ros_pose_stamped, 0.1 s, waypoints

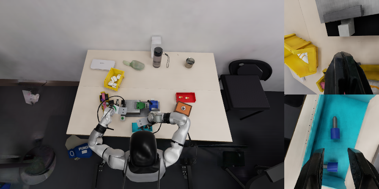R 220 -9 47, -12 40 -91, 96 28 -1, 31. L 367 177 91, 55 -18 -81, -78 24 -58, 0. Camera 2 0 1058, 41 0 -91, -4 -100 -2
right_pose: {position: {x: 0.2197, y: -0.0090, z: 0.0469}, orientation: {x: -0.587, y: -0.782, z: -0.125, w: 0.171}}
right_gripper: {position: 0.0314}
left_pose: {position: {x: 0.3667, y: 0.1769, z: 0.0907}, orientation: {x: -0.563, y: 0.769, z: -0.248, w: 0.176}}
left_gripper: {position: 0.0000}

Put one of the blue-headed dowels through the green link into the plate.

right_pose: {position: {x: 0.2178, y: -0.0064, z: 0.0484}, orientation: {x: -0.588, y: -0.781, z: -0.127, w: 0.169}}
right_gripper: {position: 0.0324}
left_pose: {position: {x: 0.3663, y: 0.1760, z: 0.0908}, orientation: {x: -0.563, y: 0.769, z: -0.247, w: 0.177}}
